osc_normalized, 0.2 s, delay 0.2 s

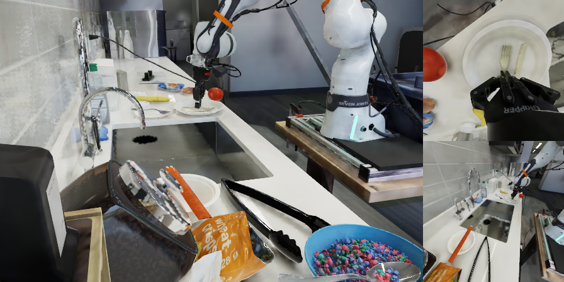R 403 -455 194, 10 -5 -99, 44 90 0, 10. Camera 639 931 553, -20 -92 -35, -98 21 0

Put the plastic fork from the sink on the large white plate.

[0.002, -0.002, -0.003, 0.000, 0.000, 0.000, 1.00]
